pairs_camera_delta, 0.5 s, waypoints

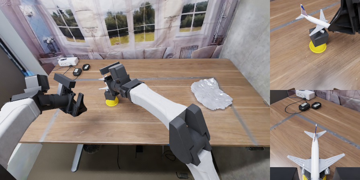R -122 3 703, -51 -13 85, 79 -45 41, 14. L -264 79 610, 43 -4 90, 84 38 -38, 72. Camera 645, -2 -69 -73

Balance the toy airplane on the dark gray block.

R: position x=+0 y=+5 z=+6 rotation rx=+0.0 ry=-0.4 rz=+0.1 grip=-14 | L: rotation rx=-0.3 ry=-0.4 rz=+0.1 grip=+1
